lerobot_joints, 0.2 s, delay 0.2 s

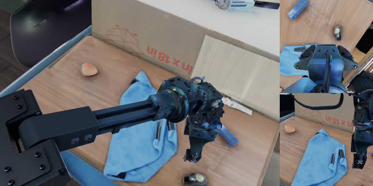R joints -24 1 21 0 68 38, 262 -118 104, 0 1 -100, -89 -46 0, 51. Camera 17 -163 572, 50 34 -80, 57 -82 0
{"j1.pos": -24.1, "j2.pos": 0.9, "j3.pos": 21.4, "j4.pos": 0.5, "j5.pos": 67.5, "j6.pos": 38.4, "grip.pos": 98}

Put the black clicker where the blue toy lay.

{"done": true}
